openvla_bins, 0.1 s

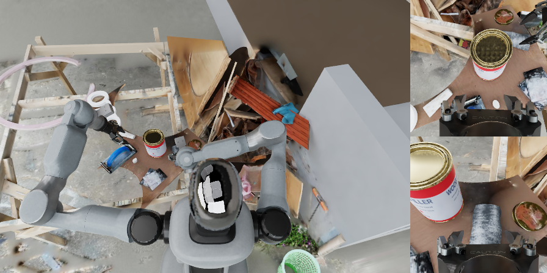R -137 92 1289, -21 1 98, 95 -25 21, 76. L -380 7 1182, 31 34 89, 43 78 -45, 69. Camera 1190, 2 -54 -84

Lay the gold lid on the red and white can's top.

129 137 119 141 108 113 190 147 123 131 125 126 143 177
